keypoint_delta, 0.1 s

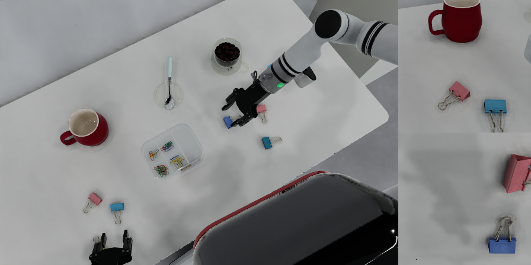R 87 748 302, -54 80 -25, 42 0 -91, 45. L -201 759 -12, -10 71 70, 99 0 14, 45. Camera 806, 0 95 32, 100 0 0

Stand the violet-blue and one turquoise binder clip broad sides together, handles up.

R506526502496498506499498497 L497506527504500501495500499
